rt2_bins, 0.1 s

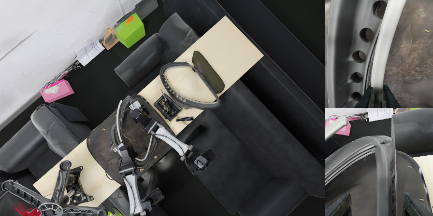R 551 -83 187, 66 10 -74, 1 -99 -12, 51. L 363 120 128, 31 3 -95, 11 -99 1, 10. Camera 373 -160 1466, 6 -5 -100, -60 -80 0

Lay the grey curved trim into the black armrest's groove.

0 128 128 128 128 128 128 126 128 129 126 129 129 126 255
